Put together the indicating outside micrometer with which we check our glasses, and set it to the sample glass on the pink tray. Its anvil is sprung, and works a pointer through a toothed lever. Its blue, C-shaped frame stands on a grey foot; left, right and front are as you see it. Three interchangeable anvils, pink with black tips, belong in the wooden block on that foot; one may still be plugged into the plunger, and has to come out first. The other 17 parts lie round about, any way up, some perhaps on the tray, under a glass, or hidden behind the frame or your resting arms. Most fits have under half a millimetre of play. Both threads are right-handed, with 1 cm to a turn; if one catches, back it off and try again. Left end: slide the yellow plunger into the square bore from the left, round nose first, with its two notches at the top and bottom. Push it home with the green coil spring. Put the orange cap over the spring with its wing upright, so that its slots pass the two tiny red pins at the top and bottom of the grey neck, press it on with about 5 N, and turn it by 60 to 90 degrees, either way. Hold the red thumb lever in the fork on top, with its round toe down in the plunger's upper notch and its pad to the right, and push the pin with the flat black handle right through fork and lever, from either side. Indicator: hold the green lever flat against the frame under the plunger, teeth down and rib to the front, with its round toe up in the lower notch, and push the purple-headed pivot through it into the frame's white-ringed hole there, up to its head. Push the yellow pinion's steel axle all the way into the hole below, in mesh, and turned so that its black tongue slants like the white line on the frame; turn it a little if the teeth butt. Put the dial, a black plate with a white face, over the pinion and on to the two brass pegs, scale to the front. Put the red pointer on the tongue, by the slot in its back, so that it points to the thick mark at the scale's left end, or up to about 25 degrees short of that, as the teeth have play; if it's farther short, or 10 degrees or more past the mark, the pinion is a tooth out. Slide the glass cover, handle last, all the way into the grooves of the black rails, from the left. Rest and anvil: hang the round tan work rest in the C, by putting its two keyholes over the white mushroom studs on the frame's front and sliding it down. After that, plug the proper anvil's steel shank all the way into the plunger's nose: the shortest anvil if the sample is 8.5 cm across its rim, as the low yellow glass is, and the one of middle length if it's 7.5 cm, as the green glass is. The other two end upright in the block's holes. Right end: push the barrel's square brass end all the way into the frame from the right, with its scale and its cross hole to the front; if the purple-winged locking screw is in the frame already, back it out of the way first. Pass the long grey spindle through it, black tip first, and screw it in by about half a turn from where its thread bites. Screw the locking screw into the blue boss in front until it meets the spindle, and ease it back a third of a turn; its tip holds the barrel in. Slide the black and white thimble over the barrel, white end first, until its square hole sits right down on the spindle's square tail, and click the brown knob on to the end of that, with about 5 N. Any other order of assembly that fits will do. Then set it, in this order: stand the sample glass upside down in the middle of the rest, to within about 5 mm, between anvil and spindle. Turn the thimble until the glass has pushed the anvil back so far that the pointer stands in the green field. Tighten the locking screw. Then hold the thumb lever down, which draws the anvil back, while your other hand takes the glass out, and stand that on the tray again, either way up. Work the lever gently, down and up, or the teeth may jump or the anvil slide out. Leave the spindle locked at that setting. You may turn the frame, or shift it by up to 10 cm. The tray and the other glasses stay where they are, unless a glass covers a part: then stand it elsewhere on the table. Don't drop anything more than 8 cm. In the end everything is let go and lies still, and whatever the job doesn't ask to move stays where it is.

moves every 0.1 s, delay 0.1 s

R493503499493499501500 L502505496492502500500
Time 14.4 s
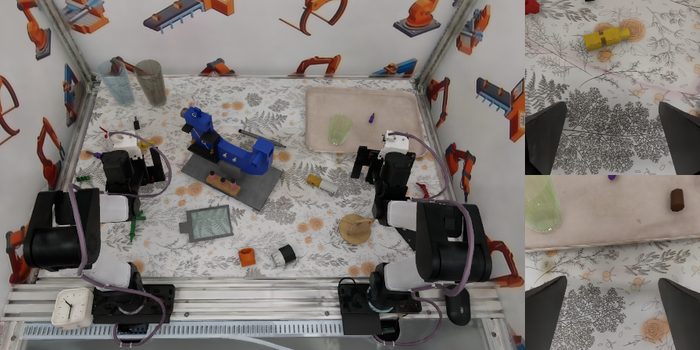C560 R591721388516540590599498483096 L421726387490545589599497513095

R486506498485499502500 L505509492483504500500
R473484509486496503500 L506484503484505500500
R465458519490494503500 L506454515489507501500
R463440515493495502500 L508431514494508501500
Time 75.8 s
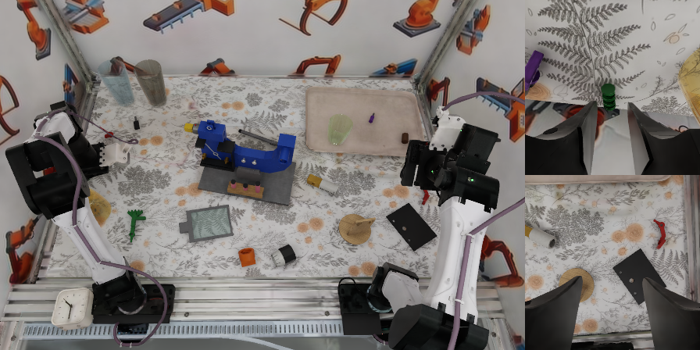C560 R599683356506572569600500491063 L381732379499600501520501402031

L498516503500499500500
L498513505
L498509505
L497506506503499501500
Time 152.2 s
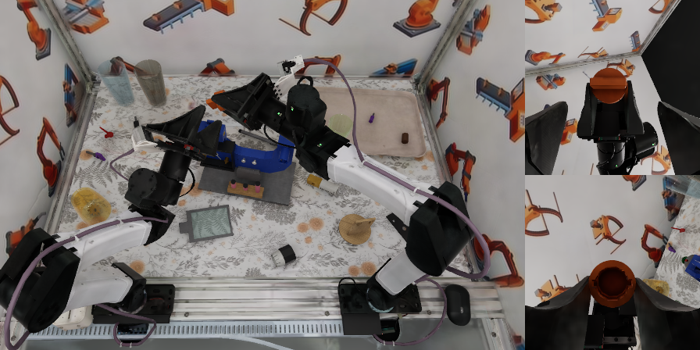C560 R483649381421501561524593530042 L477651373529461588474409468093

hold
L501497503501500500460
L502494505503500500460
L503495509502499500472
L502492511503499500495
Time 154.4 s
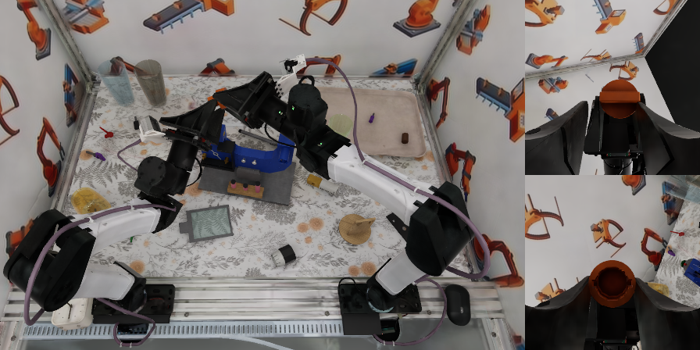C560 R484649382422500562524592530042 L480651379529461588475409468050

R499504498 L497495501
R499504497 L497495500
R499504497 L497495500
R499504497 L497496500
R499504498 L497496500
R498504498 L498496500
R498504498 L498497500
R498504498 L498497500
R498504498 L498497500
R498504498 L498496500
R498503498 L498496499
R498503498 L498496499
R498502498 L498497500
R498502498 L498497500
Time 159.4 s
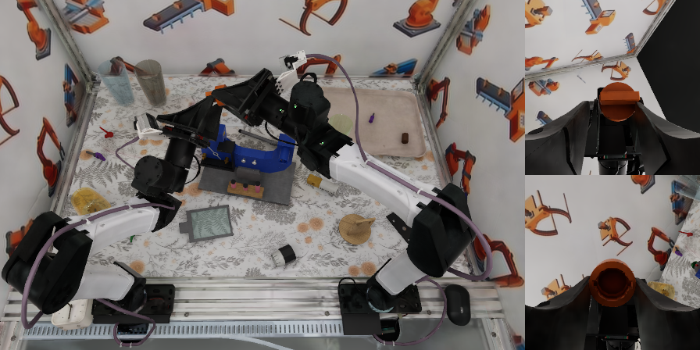C560 R484644380420496560521592533042 L480647379528458586473410465053

R502519507496503496490 L503511504498499503511
R503522508496504496490 L502510503498499502500
R503522508496504496490 L502509503498499502500
R503522508496504496490 L502509503498499502500
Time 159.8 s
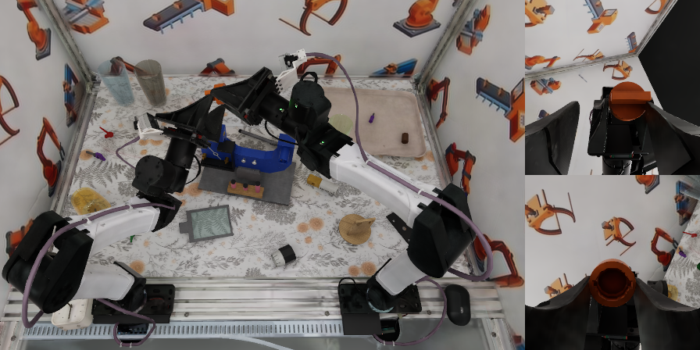C560 R483643380420495559519592534042 L480648379528458586473410465068

R503522508496503496490 L500510499498499502500
R503522508496503496490 L498511495498499502500
R502522507496503496490 L497512494498499502500
R503521507496503496490 L497513492498499502500
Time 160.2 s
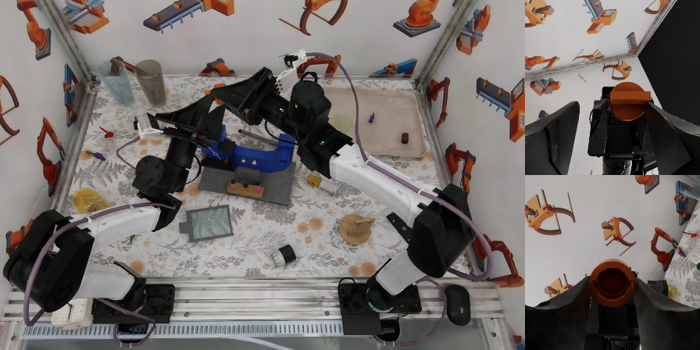C560 R483644380420496559520592533042 L480648379528458586473410465068

R503518508496503496490 L497511489
R502514508497503497490 L496508487
R502509507499503498490 L496506485
R502505507500503499490 L496503483
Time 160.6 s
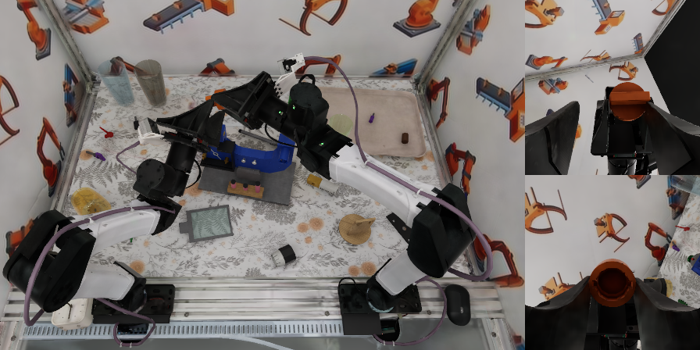C560 R483648380419501559523593530042 L479653378528461588476408467068

R502502508501504500490 L497500484
R503499508501504500490 L497496484
R503497507501504501490 L499494485503502499500
R503496506502503501490 L499493485503503499500
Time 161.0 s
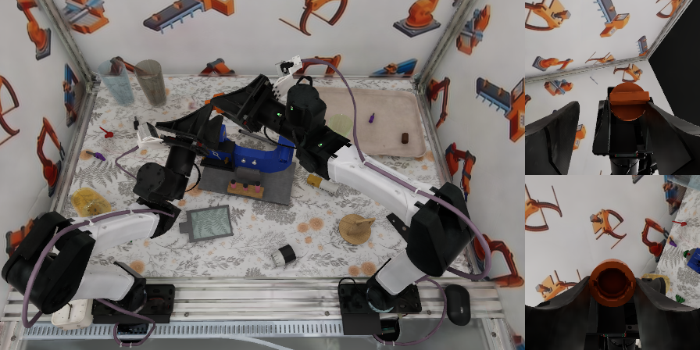C560 R483650379419503558524593529042 L479655378527463589477408468068

R503497506502503501490 L500493485503503499500
R503496506502503501490 L500493485503503498500
R504497507501504501490 L501493487503503498500
R505498508501504501490 L502494491502503499500
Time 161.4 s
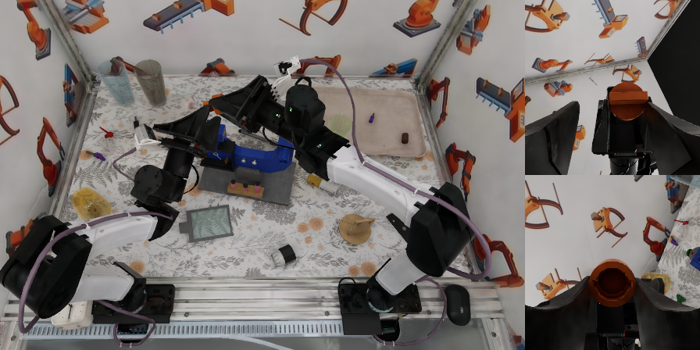C560 R482651379419503558525592529042 L476652376524460588476409465069

R504488504502502503490 L510512499497505504500
R504489505502503503490 L511512499497505504500
R504489505502503503490 L511512499497505504500
R504489505502503503490 L510512499497505504500
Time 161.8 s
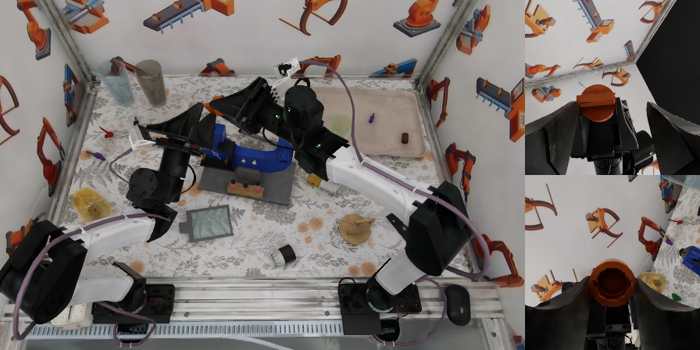C560 R483652380420505559526592528042 L475649375522457587473411463070

R503489503502502503490 L510512500497504504500
R498484495503498504490 L509517504495502505500
R495483490503496504490 L507519506494501505500
R495483490503495504490 L505518507494500505500
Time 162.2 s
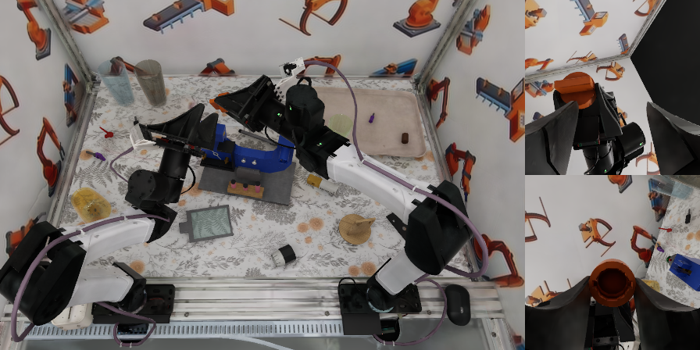C560 R485654383423507564529592525042 L476648373525454585471412461070

R495484491503496504490 L504517508494499505500
R497484493503496504490 L504515507495499504500
R497484493503497504490 L503513506496499503500
R497484494503497504490 L502509505497499503500
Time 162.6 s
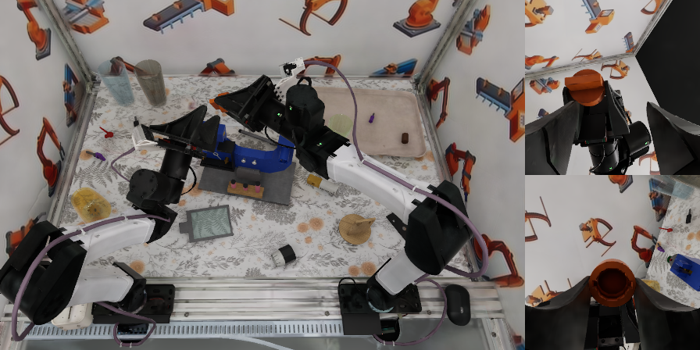C560 R485653383423506563529592526042 L477650373527457586473411464070

R498486495502498503490 L500505503
R498488495502498503490
R499490496 L499498500
R500490497 L498497500
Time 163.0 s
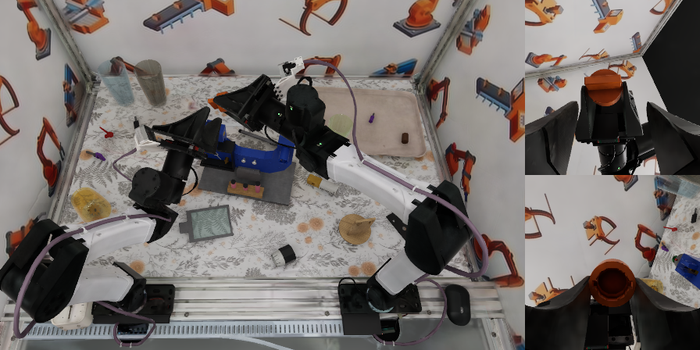C560 R484652382422504562526592528042 L478653374528460588475409467070

R500492498 L498497500
R501494499 L498497500
R501495499 L498497500
R501498500 L498497500
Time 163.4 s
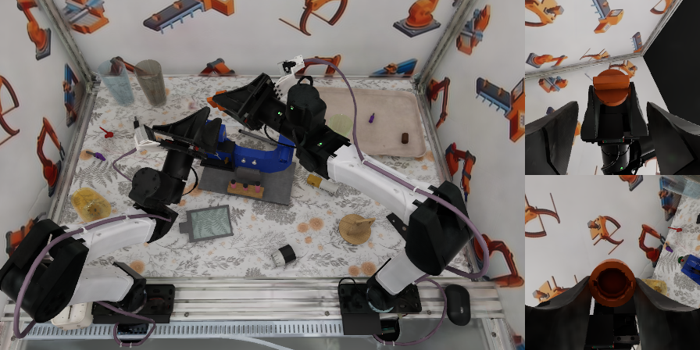C560 R484650382421502561525593529042 L478653374528460588475409467070

L498497500
L499497500
R500502501 L499497499
R500502501 L499497499
R500502501 L499497500
R500502501 L499497499
R500502501 L499497499
R500502501 L499497499
L499498500
L504497499501505500493
L509497499502510502493
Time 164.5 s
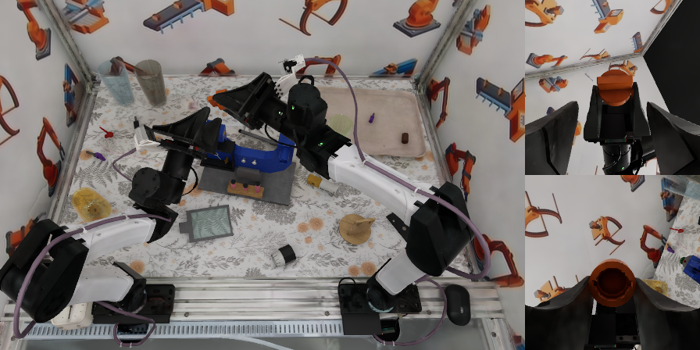C560 R484649382421501561524592529042 L478653374528460588476409467069

L508495504502512503500
L506493509502512503500
L505492511502511502500
L507496510501509501500
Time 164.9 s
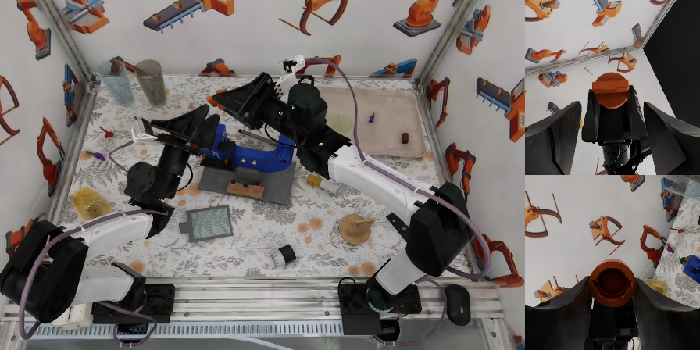C560 R484649382421501561524592529042 L477651376534458584477409465064

L508502510499507501500
L506502509498505500500
L505498511499504499500
L506495512499503498500
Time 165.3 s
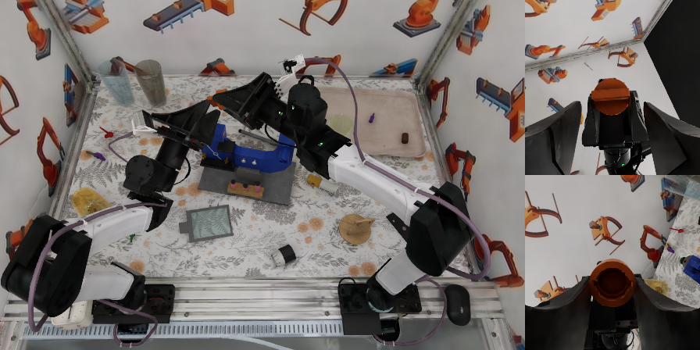C560 R484649382421501561524592529042 L478650378537458583477409465064

L506497511498503499500
L505499508498503499500
L504502505498503499500
L504502505498502499500
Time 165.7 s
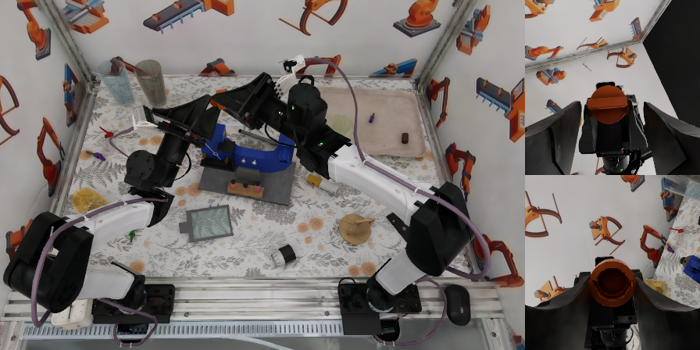C560 R484649382421501561524592529042 L478649380538458582477410464064

L504502505498502499500
L503502505498502499500
L503502504498502499500
L502502503
L501501502
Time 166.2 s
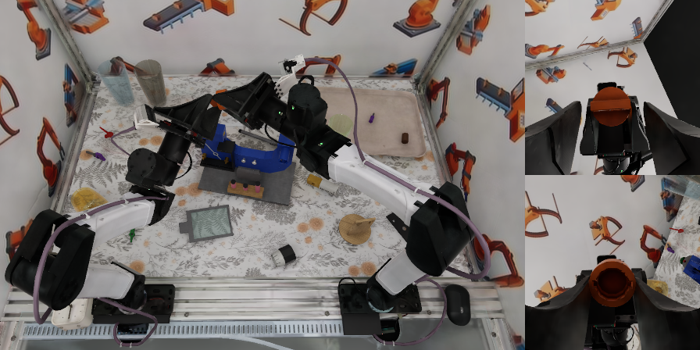C560 R484649382421501561524592529042 L479649381538459583476409466064

hold
hold
hold
hold
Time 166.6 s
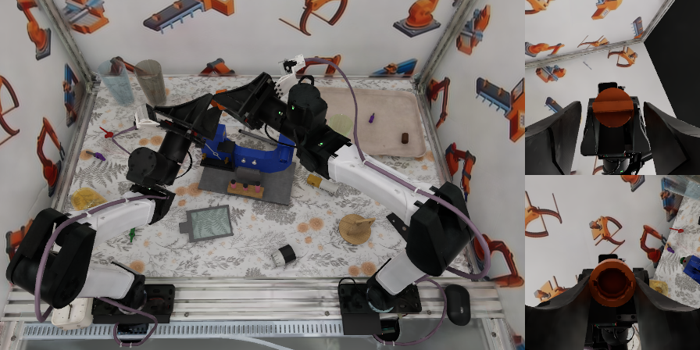C560 R484649382421501561524592529042 L479649381539459583475409467064

L500499500501500500460
L500499500501500500460
L500500500500500500460
L500500499500500500460
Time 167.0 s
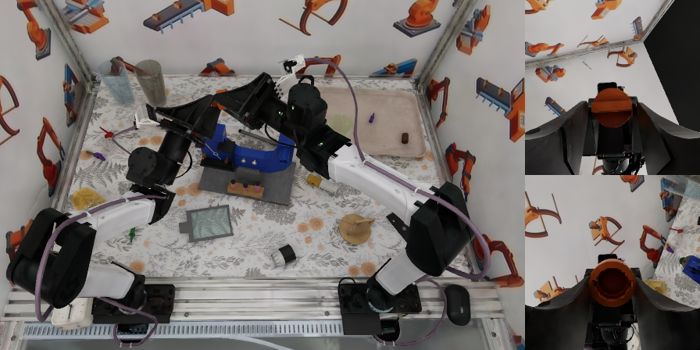C560 R484650382421502561525592529041 L479649381539459582475409467050

L500500499500500500460
hold
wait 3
L500500500500500500514
L500500500500500500510
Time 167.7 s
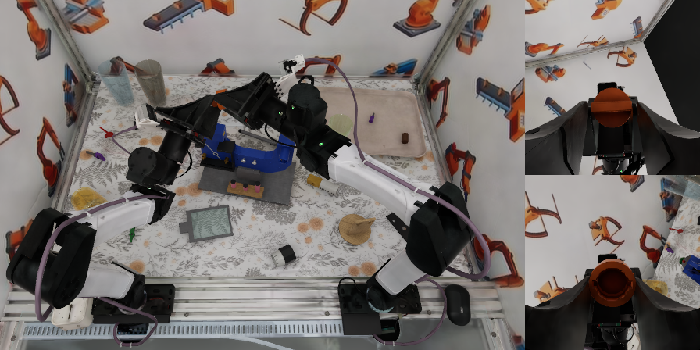C560 R484650382421502561525592529041 L479649381539459582475409467050

L500500500500500500509
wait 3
L498501500
L495501499
L495501499
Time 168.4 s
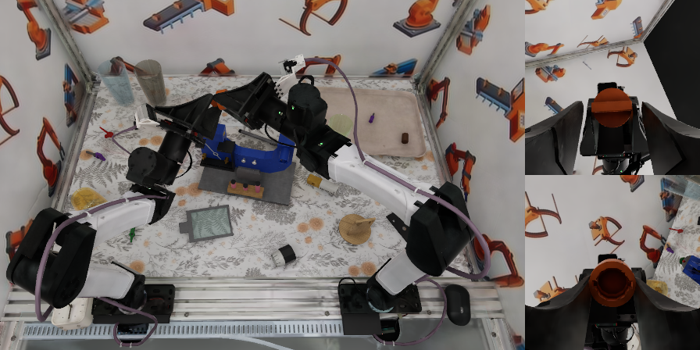C560 R484650382421502561525592529042 L479649381539459582475409466060

L496501499
L498501498
L499501498
L499501498
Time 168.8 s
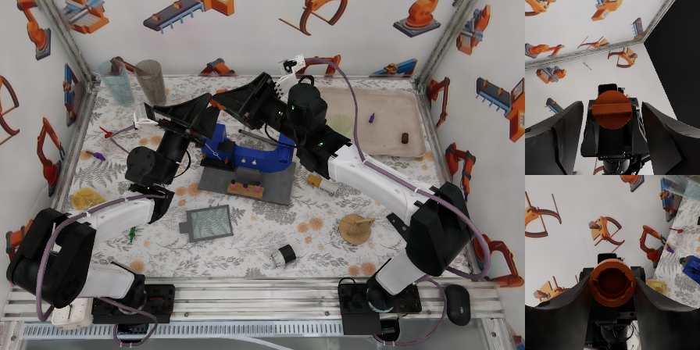C560 R484650382421502561525592529042 L478649382539459583476409466060

L499501498
L499501498
L499501498
L499501498
L499501498
L499501498
L499500498
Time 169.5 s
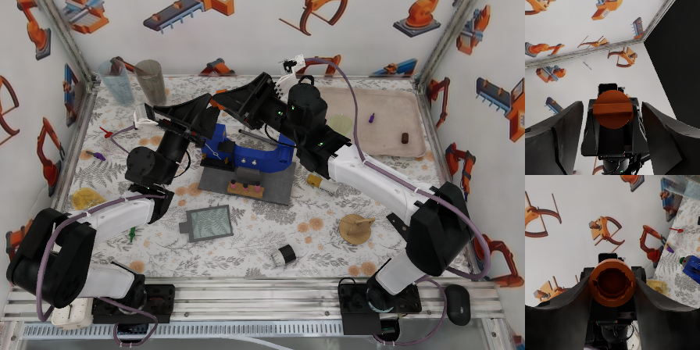C560 R484650382421502561525592529042 L478650381539459583475409467060

L499499498
L499498499
hold
hold
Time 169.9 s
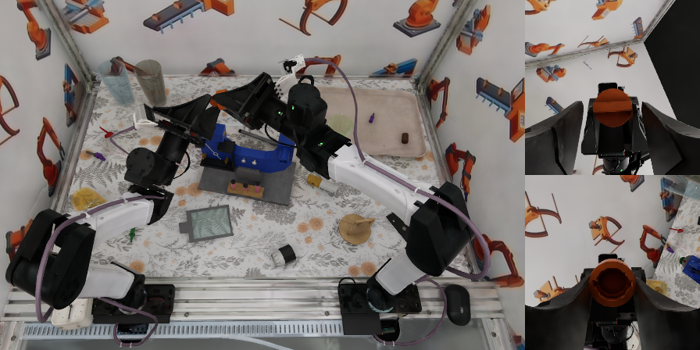C560 R484650382421502561525592529042 L478650381539459583475409467060

hold
L500499500501500500460
L500500500501500500460
L500499500501500500460
L500499500501500500463
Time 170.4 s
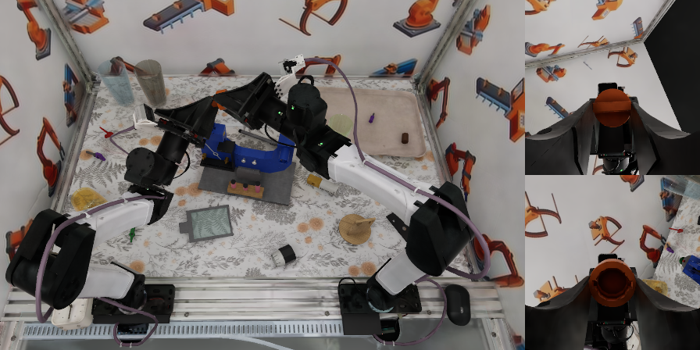C560 R484650382421502561525592529042 L478650381539459583475409467037

L500499500501500500463
L500499500501500500463
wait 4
R500500500500500500514
R500500500500500500513
R500500500500500500512
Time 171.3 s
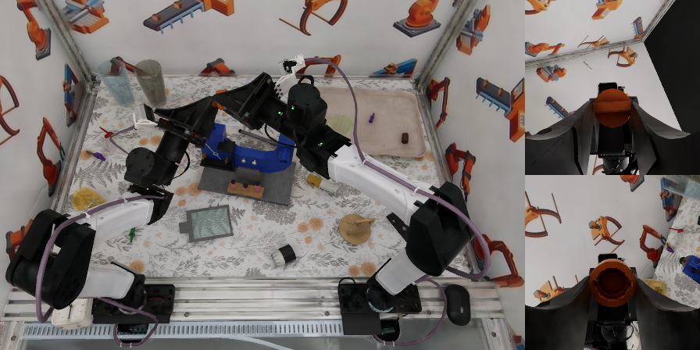C560 R484650382421502561525592529047 L478650381539459582475409466037

hold
L501503501
L501504502
L501504502
L501504502
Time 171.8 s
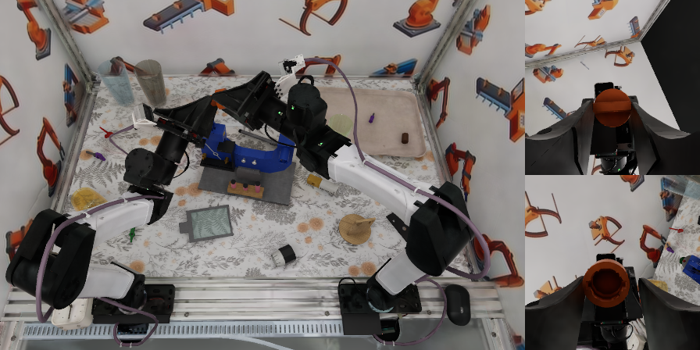C560 R484650382421502561525592529054 L478649381539458582475410465037

L501503501
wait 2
R502500498 L503504505496501503490
R504500496 L506507510493502506490
R510501490 L506499515492503507490
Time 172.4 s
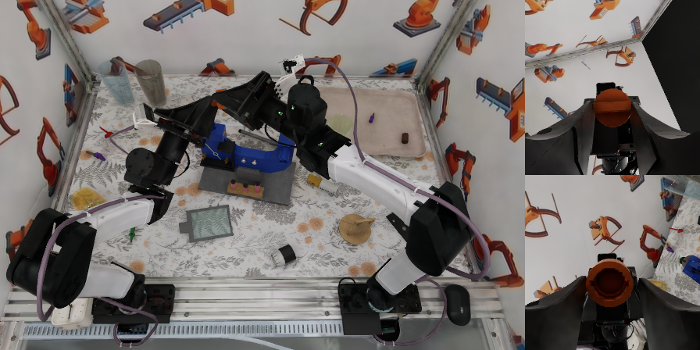C560 R484650382421502561525592529054 L478650381540459582475409467037

R516501485 L504486518494503507490
R527508479498500495500 L501480518495503507490
R536511475498500491500 L500478513496503507490
R537514478497500490500 L500481508496503506490
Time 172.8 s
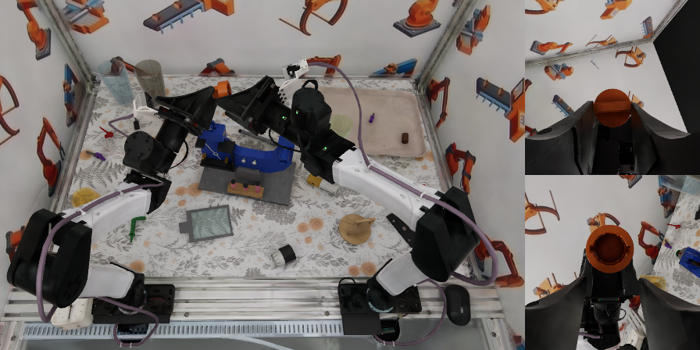C560 R487650378421503561525592528054 L478648387543466584480406472037

R541525483496502485500 L500480504497503505490
R542535485495502481500 L498477501498503504490
R545542484493502478500 L496473501499503504490
R537538485494502481500 L497474499500502503490
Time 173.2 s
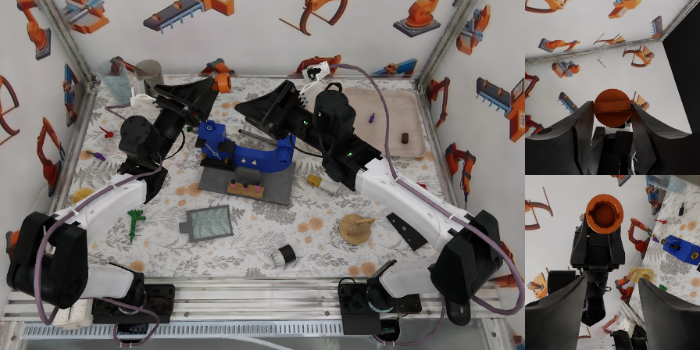C560 R500652374423512563536590526054 L478645391547472584484404477037

R538536484494501481500 L495474496500503503490
R540537483494501479500 L494474494500504503490
R548539483494502477500 L491471494500505503490
R537533484495501482500 L493472493501504502490
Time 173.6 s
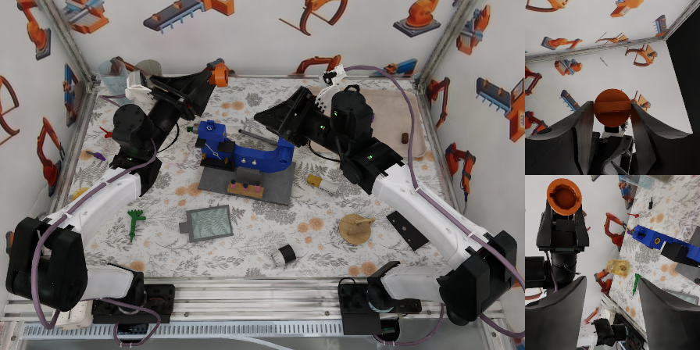C560 R509656372427523565547585523054 L476642392549475584486403479037

R537531482495501482500 L492474492502504502490
R540532482495501481500 L489477492502504502490
R549532481495502479500 L485476493503504502490
R539526483496501484500 L489475491504503502490
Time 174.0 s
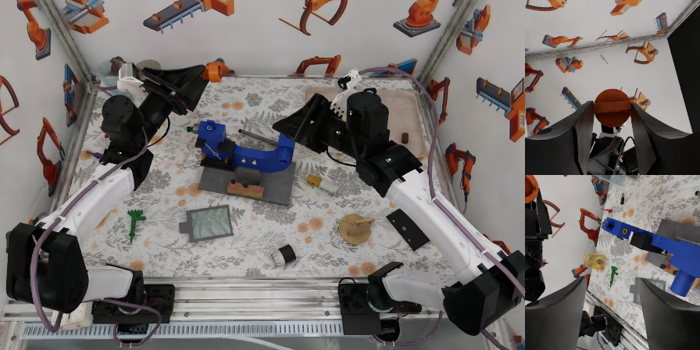C560 R522661370435536567561577519054 L472639393551477583488403480037

R538524481496500483500 L490477490504504501490
R539524481496500482500 L489480491504504501490
R547525481495501480500 L483482493504503502490
R536517482497500485500 L488481493504502501490
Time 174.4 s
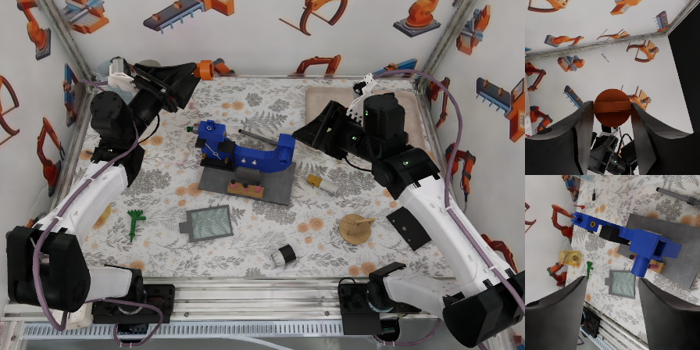C560 R532665369442545568571569515054 L469638393553477582489403480037

R536513481498500485500 L491484493504503501490
R538514481498500484500 L491486494504503501490
R546515481498501482500 L486489496504502501490
R549515481498501480500 L485492497503502501490
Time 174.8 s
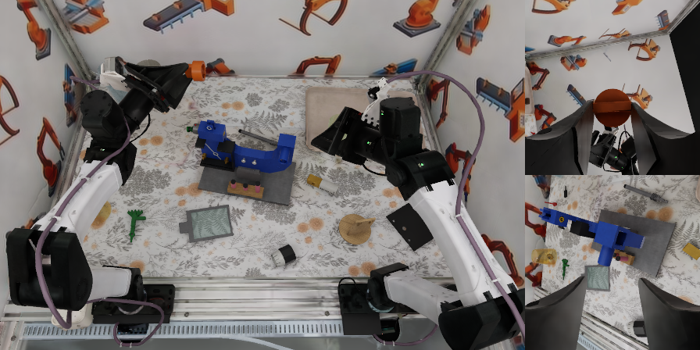C560 R543669367451553569580559511054 L464639393554478581491403479037

R549516479498501480500 L487496498503502501490
R548517479497501479500 L488499498503503501490
R548517479497501479500 L488503500502503500490
R549517480497501479500 L488507501501503500490
